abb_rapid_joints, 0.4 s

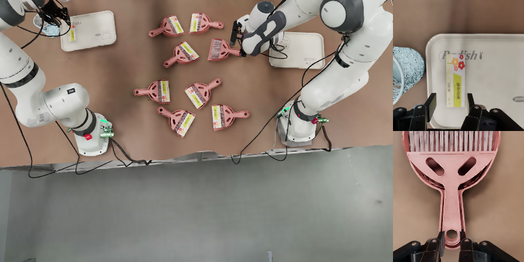R joints 22 14 11 -151 7 169 -48, 361 -277 19, 3 10 -99, 97 -26 0, 24. L joints 19 22 -5 -120 2 142 6, 564 678 88, 0 0 -100, 12 -99 0, 50. Camera -315 8 1161, 22 -1 -98, -7 -100 -1
T_ROB_R: MoveAbsJ [21.7,13.8,11.4,-151.5,6.5,169.4,-48.3], vmax, fine, tool0;
T_ROB_R: g_MoveTo 23.8;
T_ROB_L: MoveAbsJ [19.0,21.6,-4.6,-120.2,2.4,141.9,6.1], vmax, fine, tool0;
T_ROB_L: g_MoveTo 49.8;

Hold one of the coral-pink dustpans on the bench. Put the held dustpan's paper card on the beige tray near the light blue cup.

T_ROB_R: g_MoveTo 0.3;
T_ROB_L: MoveAbsJ [19.3,18.8,-4.9,-120.9,1.5,139.5,6.8], vmax, fine, tool0;
T_ROB_L: g_MoveTo 50.3;
